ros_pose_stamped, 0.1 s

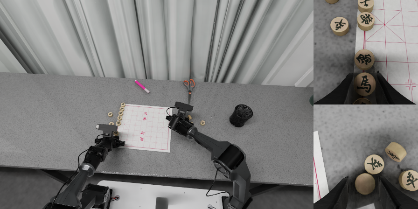R 386 -59 27, 52 -13 -84, -27 -96 -1, 36. L 263 284 24, 64 -3 -77, -4 -100 0, 25. Camera -116 43 905, 56 3 -82, 6 -100 0
right_pose: {position: {x: 0.3857, y: -0.0591, z: 0.0270}, orientation: {x: 0.951, y: -0.130, z: 0.279, w: 0.032}}
right_gripper: {position: 0.0359}
left_pose: {position: {x: 0.2630, y: 0.2835, z: 0.0239}, orientation: {x: 0.939, y: -0.018, z: 0.342, w: 0.009}}
left_gripper: {position: 0.0246}

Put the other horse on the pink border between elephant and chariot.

right_pose: {position: {x: 0.3849, y: -0.0589, z: 0.0161}, orientation: {x: 0.953, y: -0.124, z: 0.273, w: 0.035}}
right_gripper: {position: 0.0358}
left_pose: {position: {x: 0.2632, y: 0.2835, z: 0.0237}, orientation: {x: 0.939, y: -0.018, z: 0.343, w: 0.009}}
left_gripper: {position: 0.0182}
